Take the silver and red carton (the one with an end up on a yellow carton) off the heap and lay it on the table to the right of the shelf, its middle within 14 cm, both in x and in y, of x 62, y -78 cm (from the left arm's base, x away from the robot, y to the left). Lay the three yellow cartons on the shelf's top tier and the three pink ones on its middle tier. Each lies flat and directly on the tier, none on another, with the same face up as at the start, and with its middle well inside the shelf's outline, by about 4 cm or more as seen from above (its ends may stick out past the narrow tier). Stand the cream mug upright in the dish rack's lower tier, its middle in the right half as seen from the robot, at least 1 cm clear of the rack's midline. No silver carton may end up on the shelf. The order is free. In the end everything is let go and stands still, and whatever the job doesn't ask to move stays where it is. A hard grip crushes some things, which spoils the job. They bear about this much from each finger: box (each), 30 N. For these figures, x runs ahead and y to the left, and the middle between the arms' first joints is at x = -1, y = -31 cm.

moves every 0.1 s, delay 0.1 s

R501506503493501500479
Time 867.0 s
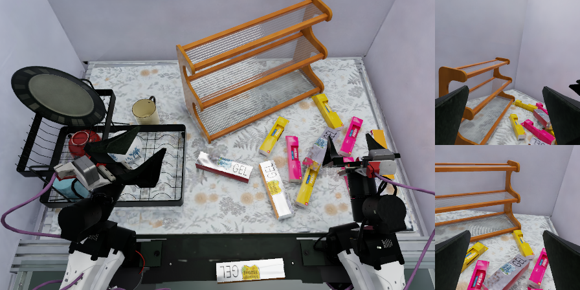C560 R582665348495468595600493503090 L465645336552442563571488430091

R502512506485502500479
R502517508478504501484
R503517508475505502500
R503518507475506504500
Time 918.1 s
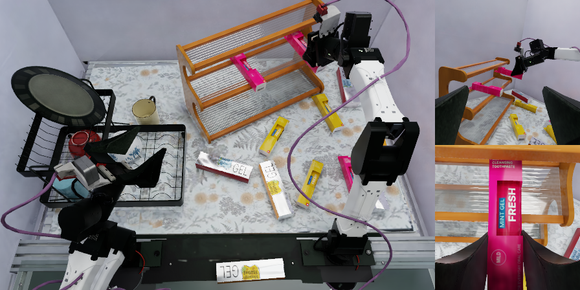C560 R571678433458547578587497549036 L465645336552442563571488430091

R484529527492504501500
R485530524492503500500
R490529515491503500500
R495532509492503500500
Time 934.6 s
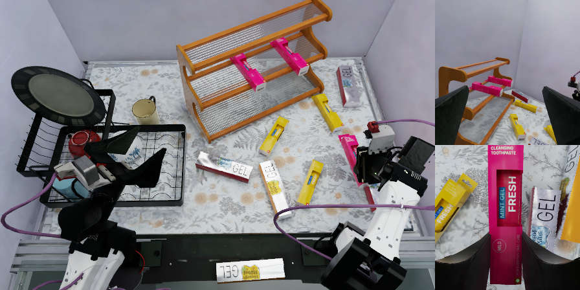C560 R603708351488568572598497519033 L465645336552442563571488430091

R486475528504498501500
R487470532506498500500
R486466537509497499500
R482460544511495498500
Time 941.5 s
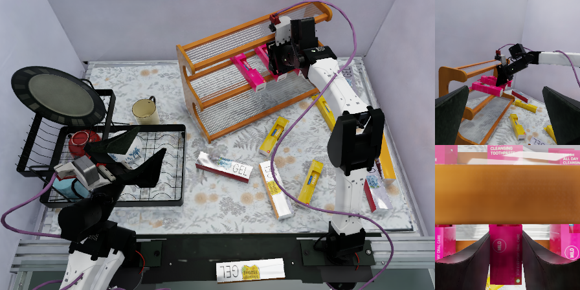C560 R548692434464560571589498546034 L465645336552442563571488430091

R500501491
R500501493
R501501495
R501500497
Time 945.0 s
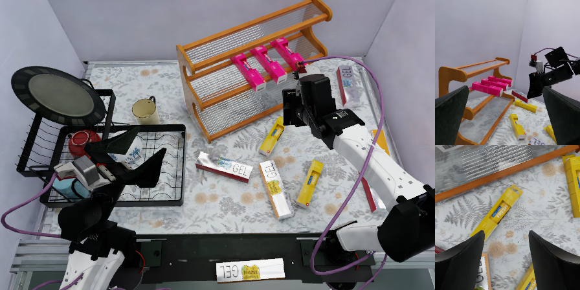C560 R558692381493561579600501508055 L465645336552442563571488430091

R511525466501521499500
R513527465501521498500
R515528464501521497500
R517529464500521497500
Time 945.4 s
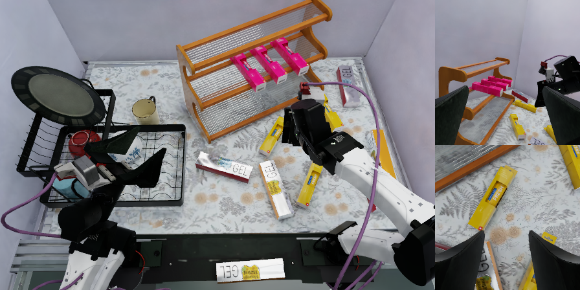C560 R559697370504558581600503493055 L465645336552442563571488430091

R520532462499521496500
R522533461499521495500
R525534461498521494500
R527534461499520493500
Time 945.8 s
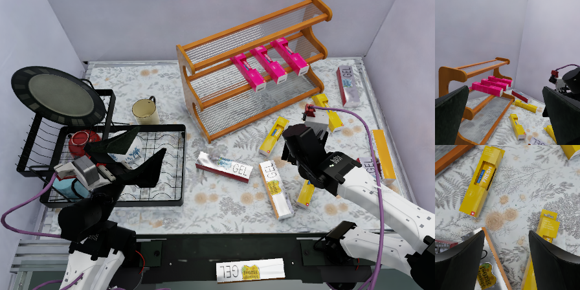C560 R561704360513557581598505481055 L465645336552442563571488430091

R529532464499519492500
R526526472499516492500
R526521477500514491500
R525518481500512491500
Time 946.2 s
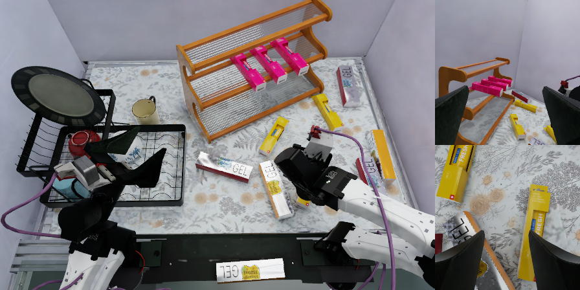C560 R565712349523558578594506467055 L465645336552442563571488430091

R524518481500510490500
R523516483499509490500
R521512486500508490500
R520510488500507490500
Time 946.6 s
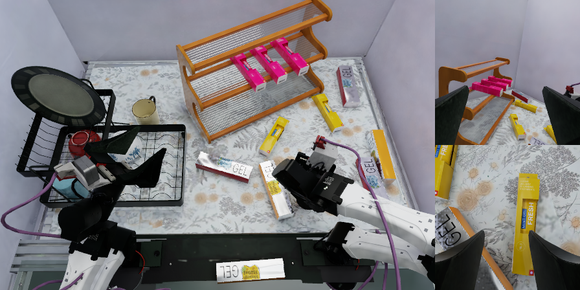C560 R567716345528558576592508461055 L465645336552442563571488430091

R519510489500506489500
R519509489499505488500
R519509489499504488500
R519508490499504487500
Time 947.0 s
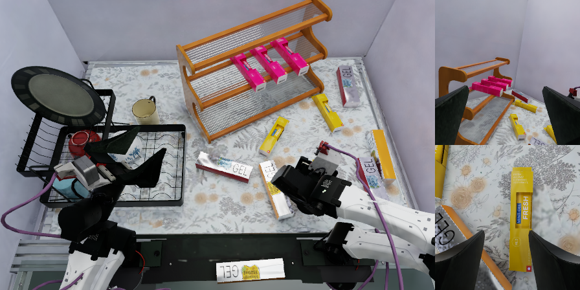C560 R568717343530558576590509457055 L465645336552442563571488430091

R518507492499503487500
R517505495499502487500
R516503497499501487500
R516503497499501487500
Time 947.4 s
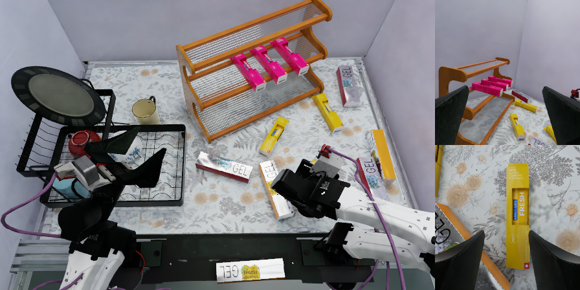C560 R569719341531558575589510456055 L465645336552442563571488430091

R515503497499501487500
R515502497499501487500
R514502498499501488500
R510501498499500491500
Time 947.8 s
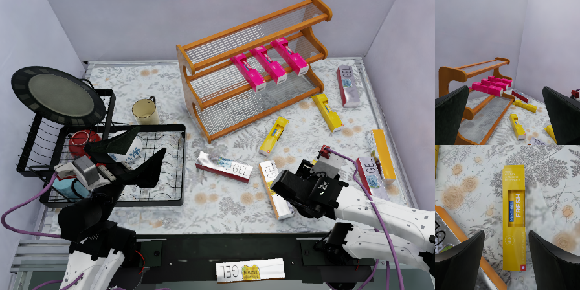C560 R571719341535556575589504455055 L465645336552442563571488430091

R506499499500500495500
R502498500
hold
hold
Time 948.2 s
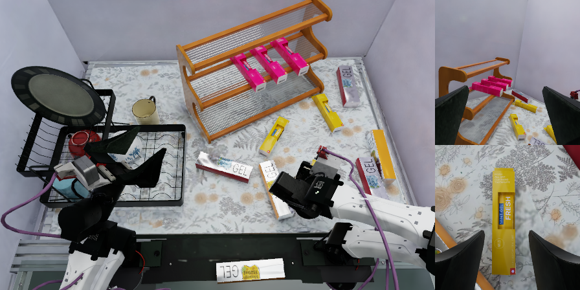C560 R573719341539555574589498455055 L465645336552442563571488430091

hold
hold
hold
hold
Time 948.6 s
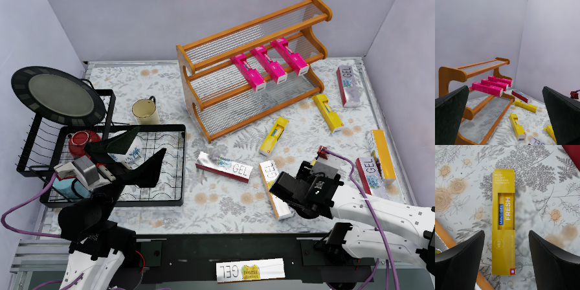C560 R573719341539554574589498455055 L465645336552442563571488430091

hold
R498503500
R497506499
R496508499
R496510498
R497512499
R497513500
R498513500
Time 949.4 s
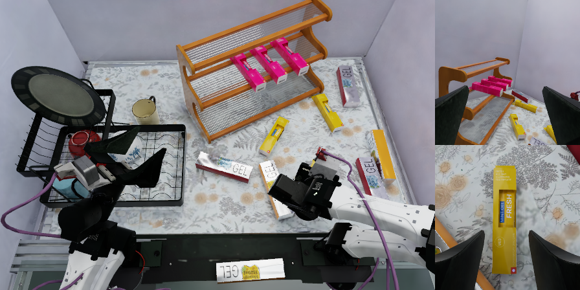C560 R573721340539555574589497455055 L465645336552442563571488430091

R497513500
R496512501
R496511501
R497511501
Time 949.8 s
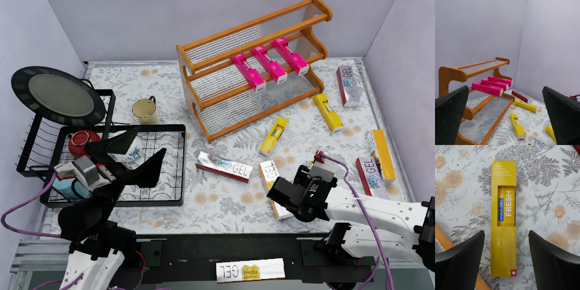C560 R573725340539555574589497455055 L465645336552442563571488430091

R497511501
R498512501
R498513501
R498513501
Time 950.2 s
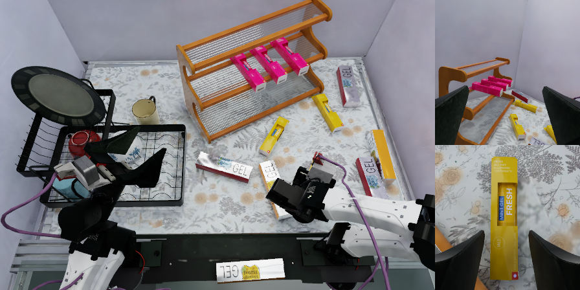C560 R572727340539555574589497455055 L465645336552442563571488430091

R498511501
R498511501
R498511501
R498512500
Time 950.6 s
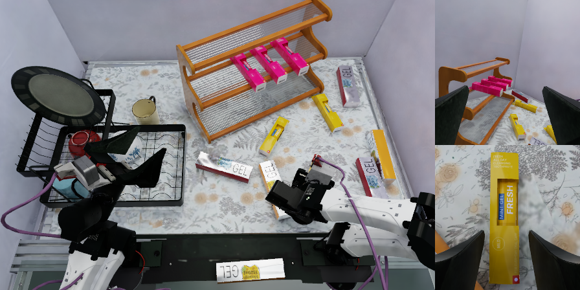C560 R572730340539555574589498455055 L465645336552442563571488430091

R498512500
R498509501
R498506501
R498504501
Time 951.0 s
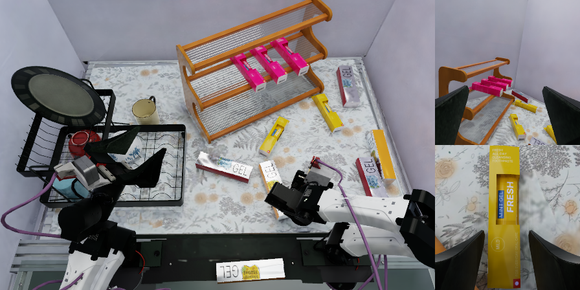C560 R572732340539555574589498455055 L465645336552442563571488430091

R499503500
R500503500
R500503500
R500503500
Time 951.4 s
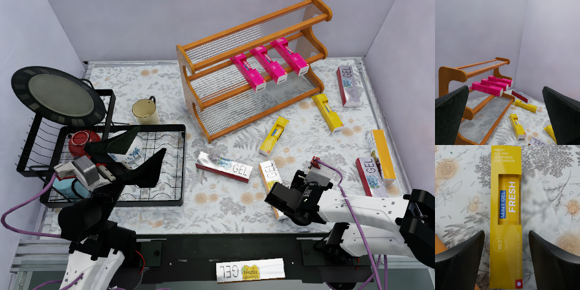C560 R572732340538555574589498455055 L465645336552442563571488430091

R500502500
hold
hold
hold
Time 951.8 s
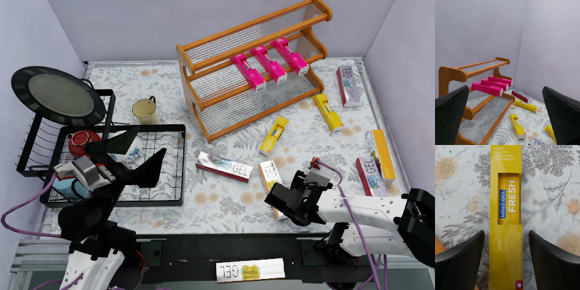C560 R572733340538555574589499455055 L465645336552442563571488430091

R500500500500500500494
R500500500500500500494
R500500500500500500487
R500499500500500500487
R501499500500500500487
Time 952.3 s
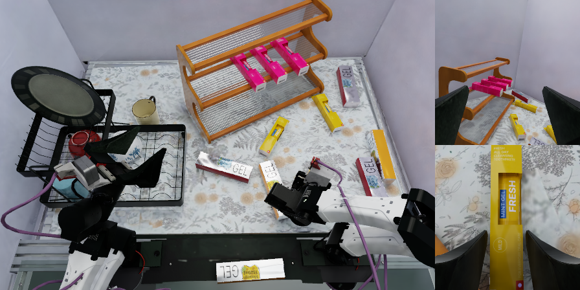C560 R572733340538555574589499455041 L465645336552442563571488430091

R501499500500500500487
R497487502501500502487
R493475504502500504487
R493457504502500504487
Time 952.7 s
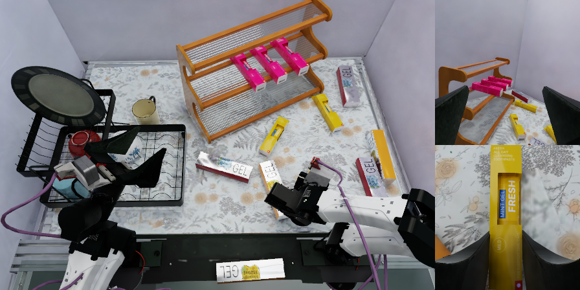C560 R572732340538555575589500455034 L465645336552442563571488430091

R492443504502500504487
R491434511501496501494
R493433515500492498494
R490435524499486495494
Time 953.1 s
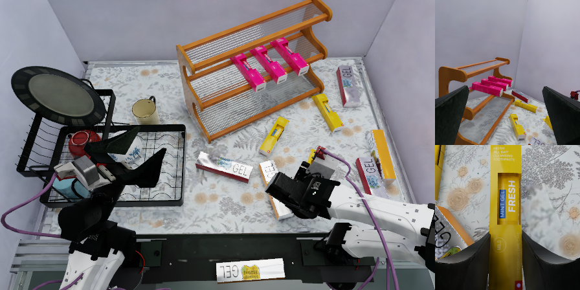C560 R567714344533553578590509456034 L465645336552442563571488430091

R485437531499481493504
R477439537500476494500
R469438542502472495500
R465437546504469497500
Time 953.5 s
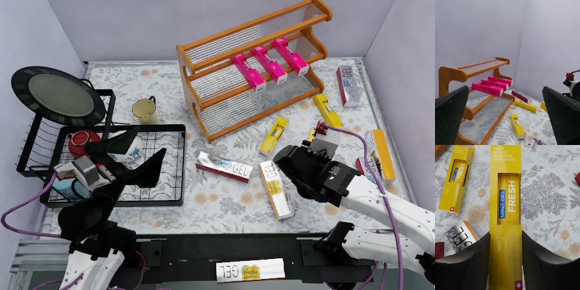C560 R566700351528553580594503466034 L465645336552442563571488430091

R462436549506467498500
R461437550507466500500
R460437551508465501500
R466449538508472502500
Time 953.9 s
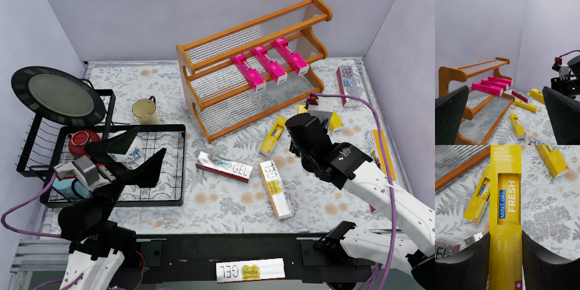C560 R560686365509553584600499490034 L465645336552442563571488430091

R466447538510472503500
R465444539511470504500
R464434548513468505500
R470440540513475506500
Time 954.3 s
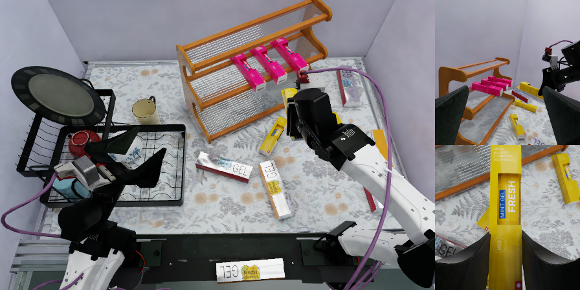C560 R555678375492554584599498510034 L465645336552442563571488430091

R468438539514473506500
R467438538513471505500
R467432545513470505500
R470429546511474504500
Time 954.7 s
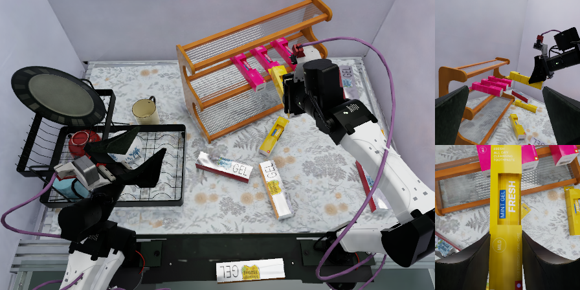C560 R550666388475549583596500528034 L465645336552442563571488430091

R469431539508478503500
R473445522507482503500
R481461508506487503500
R490478496505490502500
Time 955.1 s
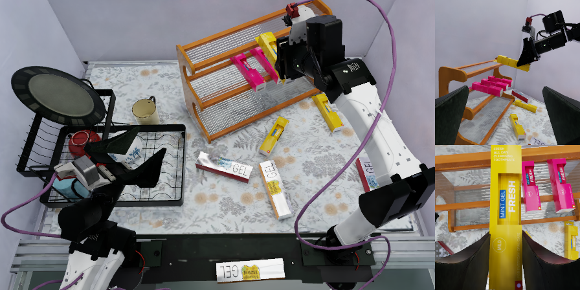C560 R544654399465547581592501540034 L465645336552442563571488430091

R494480496505492502500
R493475499508493503500
R493473501509493504500
R494473502509494504500
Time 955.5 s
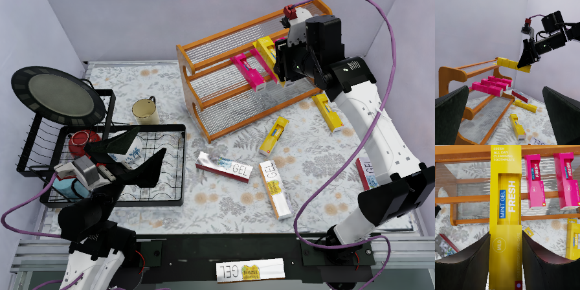C560 R544656398463550578591501542034 L465645336552442563571488430091

R495475502508496503500
R496479502507498503500
R497486501505499502500
R499494500
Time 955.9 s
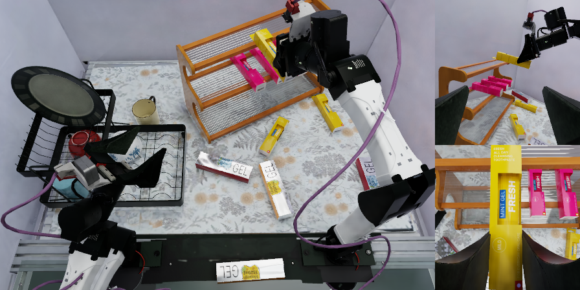C560 R542650399458544580589501546034 L465645336552442563571488430091

R500498499
hold
hold
R501502499
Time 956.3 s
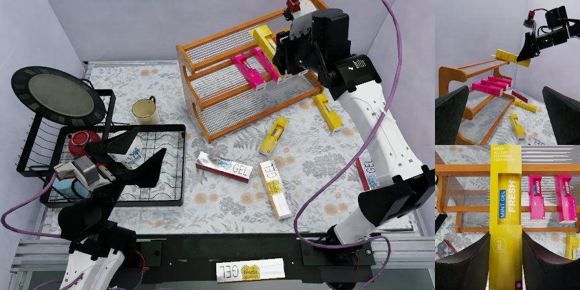C560 R542649398458542580589501546034 L465645336552442563571488430091

R500503499
R500504500
R500505500
R501505500
R501505500
R500505500
R500505500
R500504500
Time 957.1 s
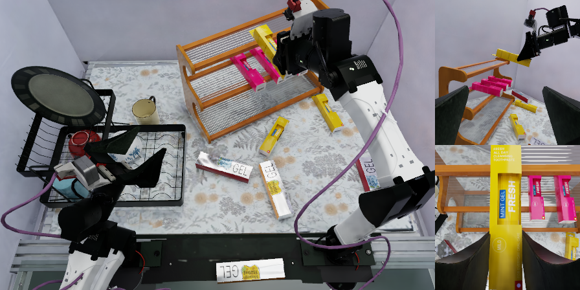C560 R542649398458542580589501546034 L465645336552442563571488430091

R501503500
R500501500
hold
hold
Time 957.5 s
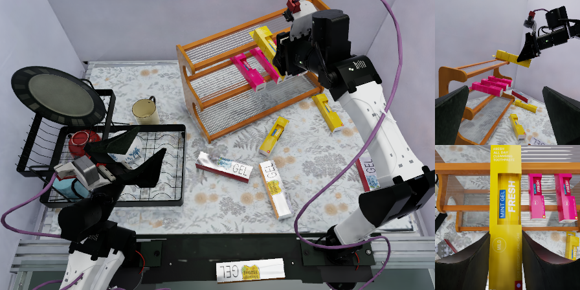C560 R542649398458542580589501546034 L465645336552442563571488430091

hold
R494500514
R487500527
R480500540
R482503536500500500500
R481506535
R481502534501500501500
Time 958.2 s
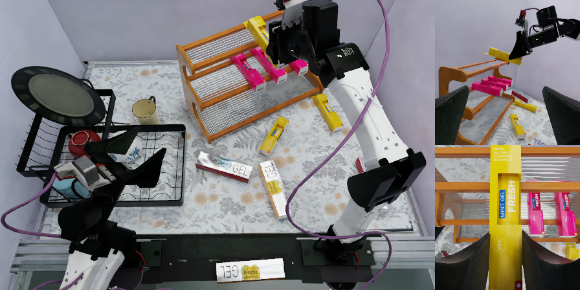C560 R538651409458543580589500546034 L465645336552442563571488430091

R478492541503500502500
R481496533502500502500
R481505533501500501500
R483513529
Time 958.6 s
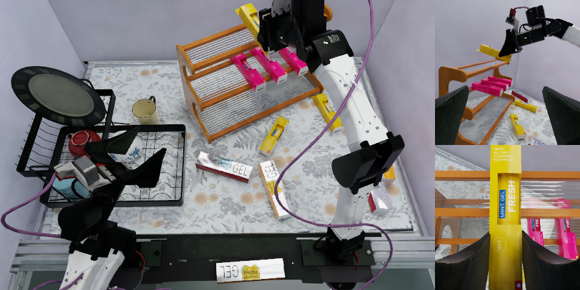C560 R532648420457538582588499547034 L465645336552442563571488430091

R483512529499501501500
R484513527
R489513517
R493515510497501500500
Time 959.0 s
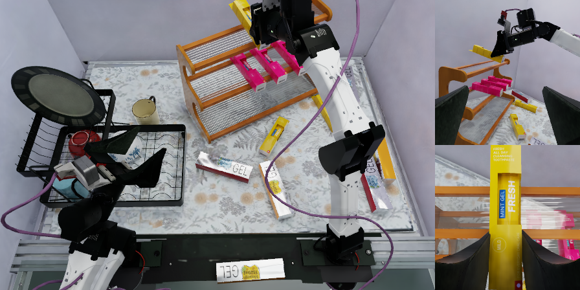C560 R528650429457537583589499546034 L465645336552442563571488430091

R495516504496500500500
R495517503496500500500
R495517503496500500500
R494516504496500500500
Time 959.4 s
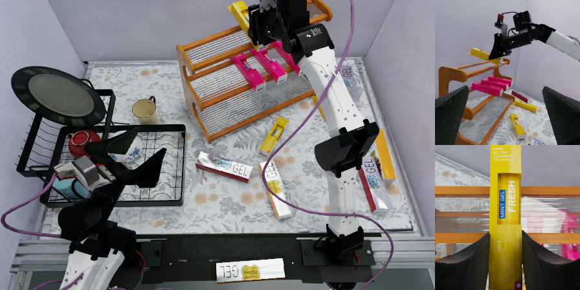C560 R528653430458539582589499546034 L465645336552442563571488430091

R494516505496500500500
R494517505496500500500
R493519506496500499500
R494516505496500500500
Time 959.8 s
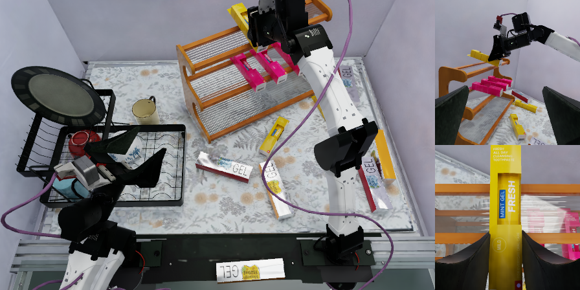C560 R528655430458540581589499546034 L465645336552442563571488430091

R494513504497500500500
R495511503
R496508502
R496508502
